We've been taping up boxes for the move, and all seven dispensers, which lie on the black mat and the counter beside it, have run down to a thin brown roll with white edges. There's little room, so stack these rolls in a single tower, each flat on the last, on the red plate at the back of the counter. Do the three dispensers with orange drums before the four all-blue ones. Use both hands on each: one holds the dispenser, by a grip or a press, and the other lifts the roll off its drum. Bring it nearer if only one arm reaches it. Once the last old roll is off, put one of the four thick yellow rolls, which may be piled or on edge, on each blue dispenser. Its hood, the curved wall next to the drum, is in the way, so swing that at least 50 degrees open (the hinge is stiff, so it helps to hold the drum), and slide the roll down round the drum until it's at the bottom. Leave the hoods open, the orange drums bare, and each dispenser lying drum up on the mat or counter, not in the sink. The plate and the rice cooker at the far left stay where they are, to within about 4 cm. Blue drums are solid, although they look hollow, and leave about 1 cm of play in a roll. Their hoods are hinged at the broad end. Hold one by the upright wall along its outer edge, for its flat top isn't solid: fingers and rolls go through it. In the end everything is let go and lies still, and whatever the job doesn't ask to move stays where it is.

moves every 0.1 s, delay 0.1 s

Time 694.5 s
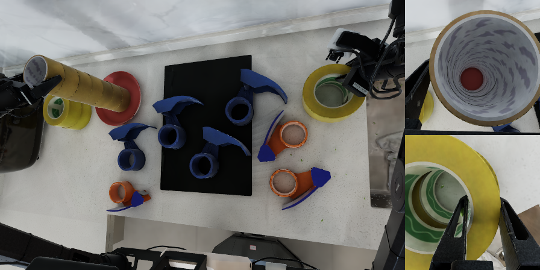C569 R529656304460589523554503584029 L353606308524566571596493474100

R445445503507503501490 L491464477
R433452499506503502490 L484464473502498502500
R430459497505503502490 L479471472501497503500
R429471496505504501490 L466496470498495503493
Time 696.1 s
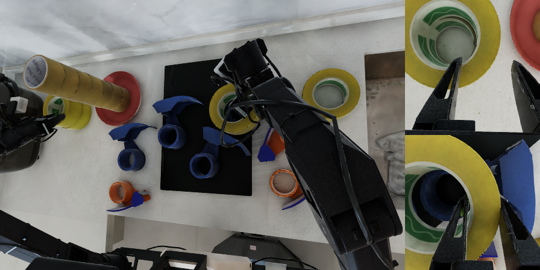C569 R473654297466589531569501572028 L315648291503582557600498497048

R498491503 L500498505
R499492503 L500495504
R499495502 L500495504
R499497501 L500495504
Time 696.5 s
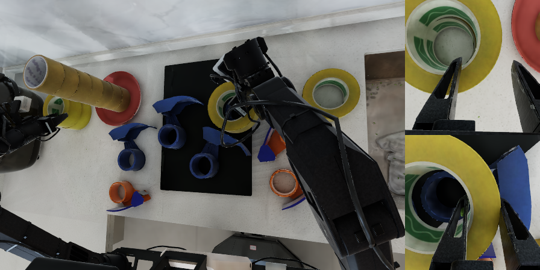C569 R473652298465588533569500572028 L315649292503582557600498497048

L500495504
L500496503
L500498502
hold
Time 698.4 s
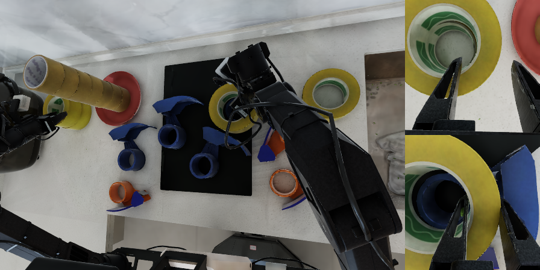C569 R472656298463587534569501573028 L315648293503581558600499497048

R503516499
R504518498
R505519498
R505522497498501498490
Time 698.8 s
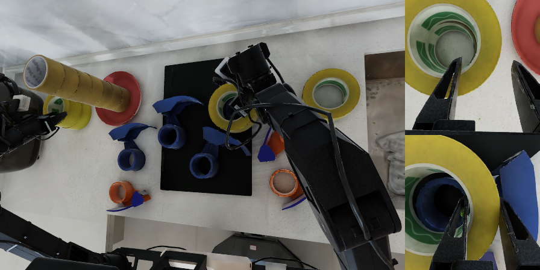C569 R471656299461585535569501573028 L315648293503581558600499497048

R506524496497501497490
R500500500500500500490
R500500500
R501503499
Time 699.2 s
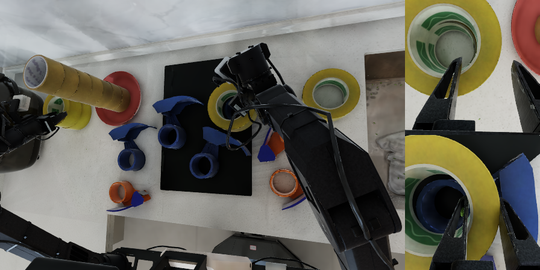C569 R471656300460584537568501573028 L315648293503581558600499497048

R502505499
R502505499
R502505499
R504503499501500500490
R505501498
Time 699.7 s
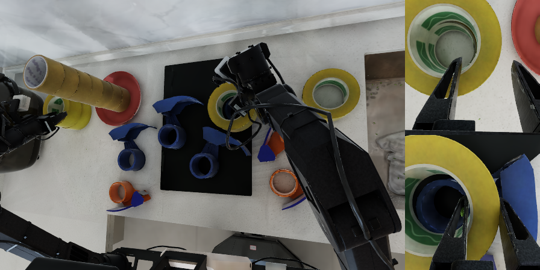C569 R471656300460584537568501573028 L315648293503581558600499497048

R507500497
R508501496
R506504498
R503505500
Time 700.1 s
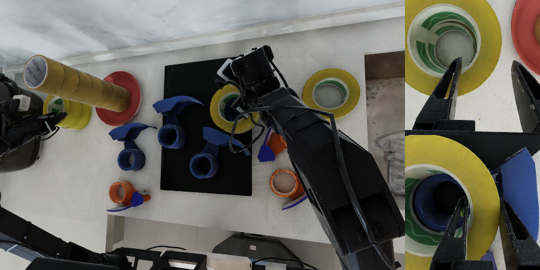C569 R472657299460584536568501573028 L315648293503581558600499497048

R502505502
R502508500
R502510500
R501510499
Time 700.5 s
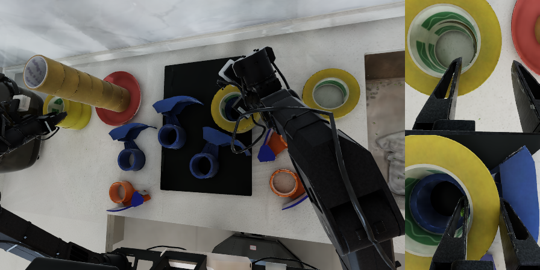C569 R473658299460584537568500573028 L315648293503581558600499497048

R501510500
R502511500
R502511500
R502511500
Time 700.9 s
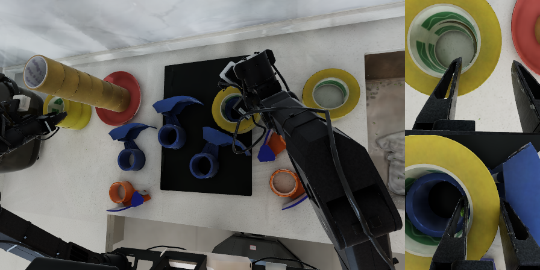C569 R472661299460584537568500573028 L315648293503581558600499497048

R501509500
R501506500
R502504500
R502502500
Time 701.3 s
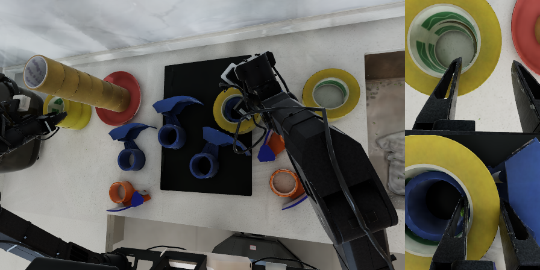C569 R472664299460584537568500573028 L315648293503581558600499497048

R502502500
R501502500
R502501500
hold
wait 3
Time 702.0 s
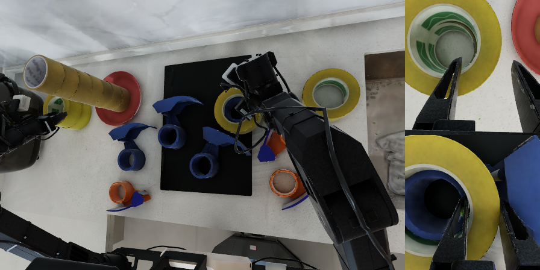C569 R473664299460584537568500573028 L315648293503581558600499497048

hold
R500500500501500500516 L501505505
R500500500501500500516 L502511509
R503494497500500499513 L504521515
R506492492 L503528517
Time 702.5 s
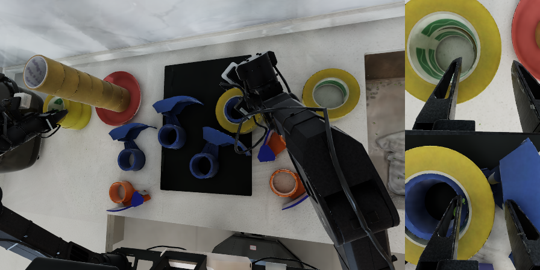C569 R473663300459583539568500573042 L315649295502581559600500497048

R513481487 L503523513
R519472483 L501516508
R537469486500499500500 L500507504
R552469491501498500500 L500502502
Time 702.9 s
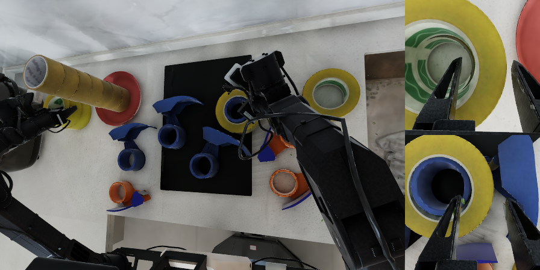C569 R477655295459583537567500574043 L316657300503581558600499497048

R568477494500499498500 L500502500499500500460
R572481495499499498500 L500502499499499500460
R575490498498498497505 L499502499499499500466
R574497500498497496505 L499503499499500500471
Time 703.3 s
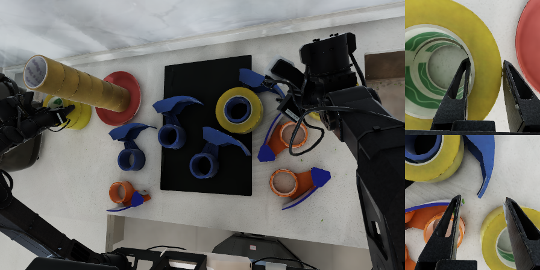C569 R501647294456583534562500579044 L316657301502581559600499497030

R571513505497497496500 L499502499500500500471
R568528508495496496500 L499502499500500500471
R556544509493497496500 L500502499
R545550510493499497500 L500502499
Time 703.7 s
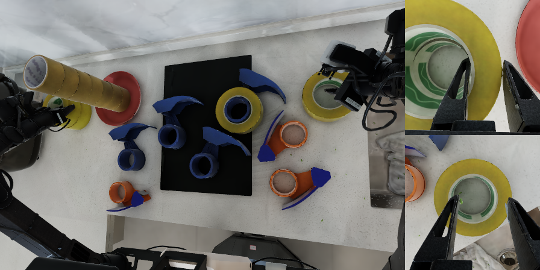C569 R526647298458585532554495584047 L316657301502581559600499497030

R525544506493499499500 L500502499
R511536503494500500500 L500502499
R503523499496500500500 L500502499
R501513497
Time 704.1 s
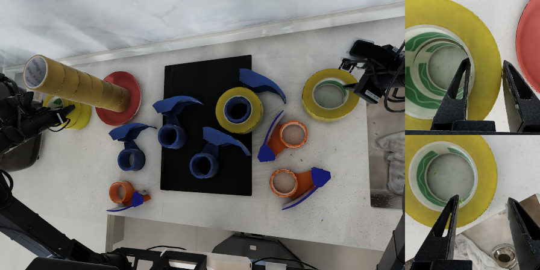C569 R535659302460587527553498585047 L316657301502581559600499497029

R500507497 L500502499
R500506497
R500506497
R500506497
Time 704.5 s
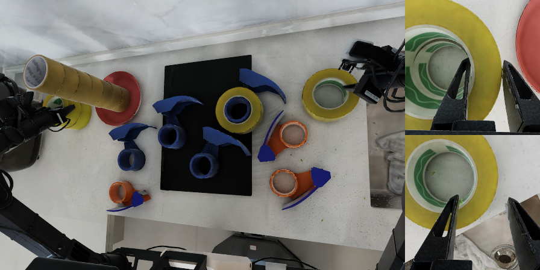C569 R535660302460587527553498585047 L316657301502581559600499497029

R501505498
R501504498
R500502499
hold
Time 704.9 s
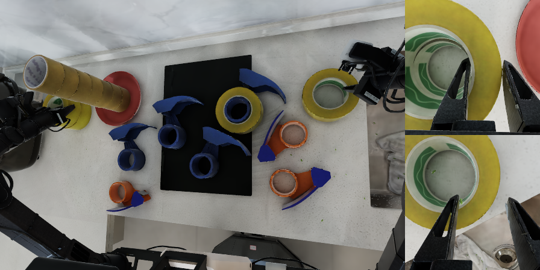C569 R535661301460588526553499585047 L316657301502581559600499497029

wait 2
R497507504 L500495499
R494513508 L500488499
R489523510 L504478491499498500490
R487528511 L507469484499497500490
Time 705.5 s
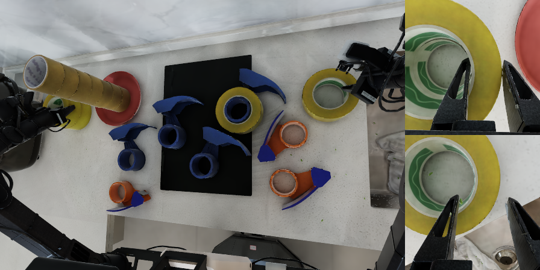C569 R534664303460588526553499585047 L317657300503582557600498497029

R488524507 L518465470499495501490
R491517504 L525465461499494503490
R496508502 L539470458500495503490
R498503501 L550476463501496502490
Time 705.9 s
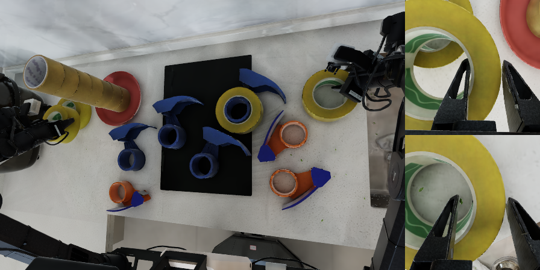C569 R531672305460588525552499585047 L325651285499586550600497507029

R499500501500500500460 L558482468502497502490
R499499501500500500460 L560485473503497502490
R499499502500500500467 L563487477505499501490
R500499502500500500469 L564487478507500501490
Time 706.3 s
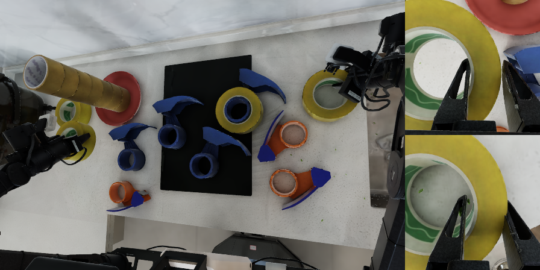C569 R530672305460588525553500585032 L346649272494588547599499515029

R500500501500500500469 L564488477508500501490
R500499501501500500469 L564489476509501501490
R500499501 L558490477509502500490
L552492479508502499490
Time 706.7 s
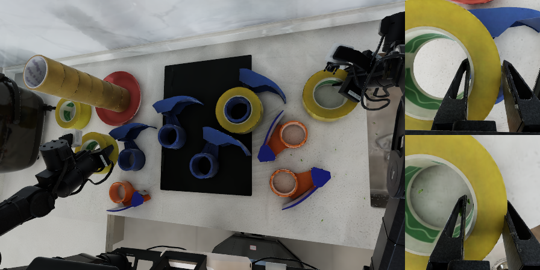C569 R530672305460588525553500585031 L370648262489585551598501519029

L535497488506501499490
L522503495505501499490
L508507501504499500490
L504507502
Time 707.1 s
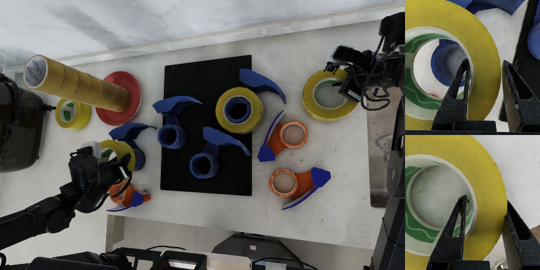C569 R530672305460588525553500585031 L382651256489583555598501518029

L501501504
L501495505503500499490
L501492506503500498490
L501491507504500498490
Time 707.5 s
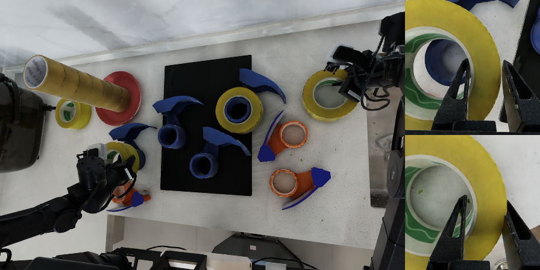C569 R530672306460588525553500585031 L383654255490583554598501518029

L500491507504499499490
L500491507504499499490
L500493505503499499490
L500495504
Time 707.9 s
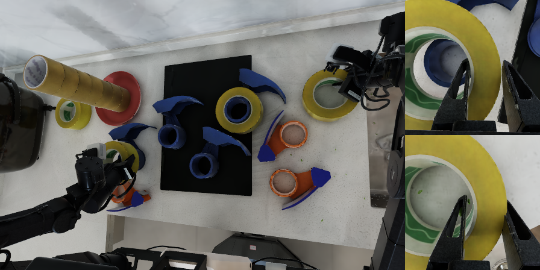C569 R530672306460588525553500585031 L383653256490582556598499518029

L500497503
L500498502
hold
hold
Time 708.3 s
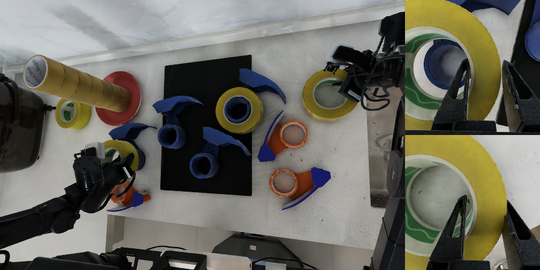C569 R530672306460588525553499585031 L383652257491582557598499518029

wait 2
L501503501
L502505501
L502508501499500501490
L501510499
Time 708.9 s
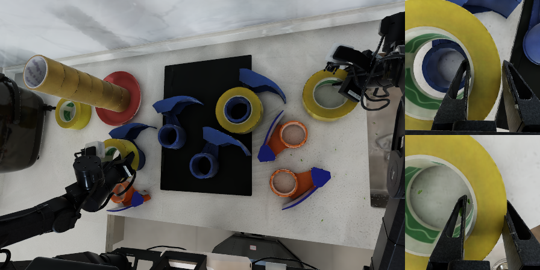C569 R530672306460588525553499585031 L384652258491581558598498519029

L501511498
L500511497
L500512496
L500511497
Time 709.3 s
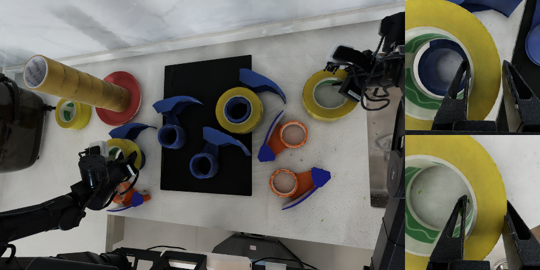C569 R530672306460588526553499585031 L384655258490581558598499519029

L500511497
L500510497
L500510497
L500511497
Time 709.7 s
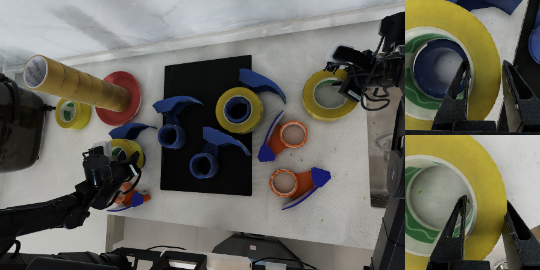C569 R530672306460588526553499585031 L384658258490581558598499519029

L500511497
L500512496
L500511497
L500511497
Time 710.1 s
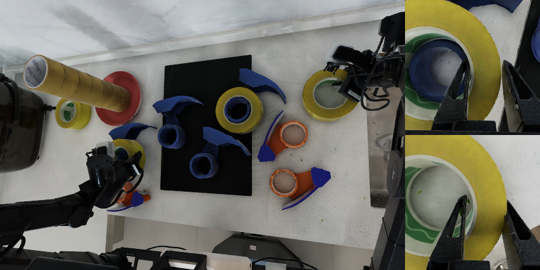C569 R530672306460588526553499585031 L384661259490581558598499519029

L500510497
L500507496
L500505496
L500503497
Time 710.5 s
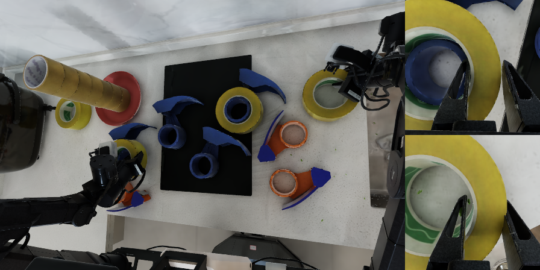C569 R530672306460588526553499585031 L384663259490581558598499519029

L500503497
L500503497
L500503497
L500502498
L500501498
hold
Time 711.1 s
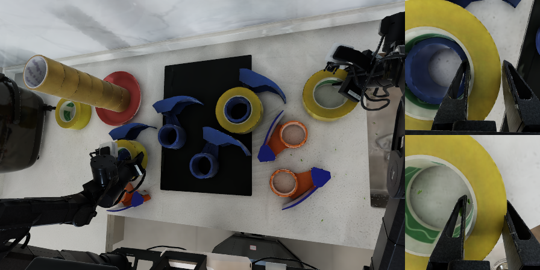C569 R530672306460588526553499585031 L384663258490581557598499519029

hold
hold
hold
R500493500 L500500500499500500515
R500486500 L500500500499500500515
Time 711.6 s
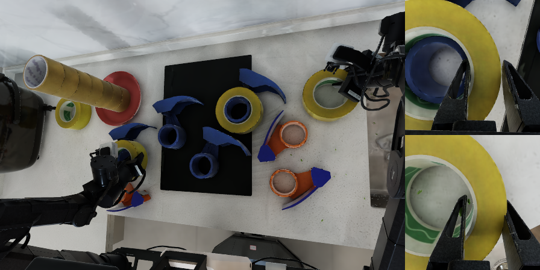C569 R530672306460588526553499585031 L384664258490582557598500518029

R496466497 L501494497500500499512
R492446496500501501490 L501491492
R477430492501502501490 L502481485
R465425488503503500490 L503474479
